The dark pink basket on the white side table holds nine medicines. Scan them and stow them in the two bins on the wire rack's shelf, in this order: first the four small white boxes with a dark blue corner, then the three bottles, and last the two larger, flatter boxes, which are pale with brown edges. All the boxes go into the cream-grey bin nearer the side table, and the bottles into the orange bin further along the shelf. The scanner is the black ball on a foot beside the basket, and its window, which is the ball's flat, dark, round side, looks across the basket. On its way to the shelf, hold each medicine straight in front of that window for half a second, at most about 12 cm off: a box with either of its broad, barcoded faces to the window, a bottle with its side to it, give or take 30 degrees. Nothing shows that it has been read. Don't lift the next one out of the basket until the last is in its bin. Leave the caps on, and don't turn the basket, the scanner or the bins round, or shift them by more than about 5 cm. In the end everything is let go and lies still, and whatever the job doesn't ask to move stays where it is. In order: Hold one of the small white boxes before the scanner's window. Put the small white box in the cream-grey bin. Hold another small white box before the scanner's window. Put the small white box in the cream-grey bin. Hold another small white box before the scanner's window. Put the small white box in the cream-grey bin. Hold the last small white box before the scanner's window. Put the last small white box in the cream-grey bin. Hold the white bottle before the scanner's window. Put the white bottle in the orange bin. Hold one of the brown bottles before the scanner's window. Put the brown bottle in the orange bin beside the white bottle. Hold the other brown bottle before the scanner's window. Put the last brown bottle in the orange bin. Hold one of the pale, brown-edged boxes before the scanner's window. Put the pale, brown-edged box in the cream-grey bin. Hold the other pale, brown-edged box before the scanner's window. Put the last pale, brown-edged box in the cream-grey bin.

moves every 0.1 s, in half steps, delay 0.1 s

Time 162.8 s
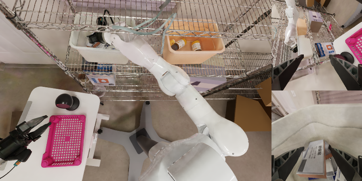C573 R449649375438560550574523564081e551624298 L409646256559540570474592470083e435587179

R486424492511502537500
R479430497512504539500
R470434499513506538500
R463438488514510536500
R461440479514512536500
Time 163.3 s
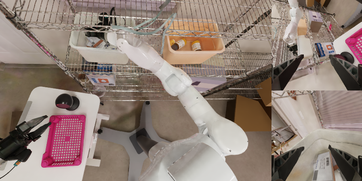C573 R446632375426533559568538563081e558633299 L409646256559540570474592470083e435587179

R460442446512516530500
R468444425510524522500
R472448398509522517500
R483456392508520514500
R495464390508520514500
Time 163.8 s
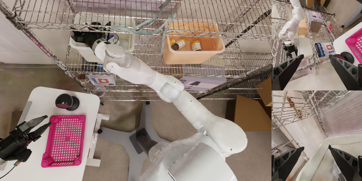C573 R439618360435511576570547554081e551641293 L409646256559540570474592470083e435587179

R497466387508520514500
R503468388509518517500
R505466389510516522500e468532448
R508474407508512521500e473532451
R507482421508510518500
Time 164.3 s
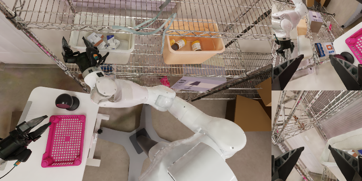C573 R441609333450495587571554545081e544648283 L409646256559540570474592470083e435587179

R511484446507508516500
R504488454506504513500
R506492471504504509500
R502496478501502505500
R501498491e495508485
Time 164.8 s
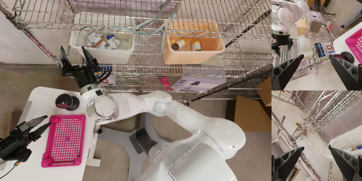C573 R443606322457484589567560543081e541651277 L409646256559540570474592470083e435587179

R499498495e495508488
hold
hold
hold
hold
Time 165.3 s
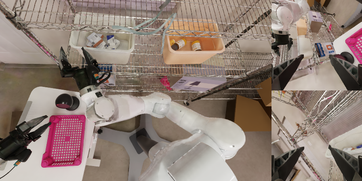C573 R443606321457484589567560543081e540652276 L409646256559540570474592470083e435587179

hold
hold
hold
hold
hold
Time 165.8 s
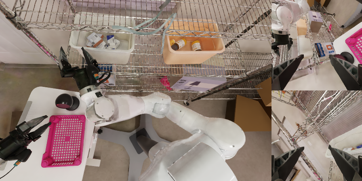C573 R443606321457484589567560543081e540652276 L409646256559540570474592470083e435587179

hold
hold
hold
hold
hold
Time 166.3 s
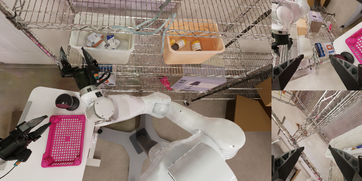C573 R443606320457484589567560543081e540652276 L409646256559540570474592470083e435587179

done
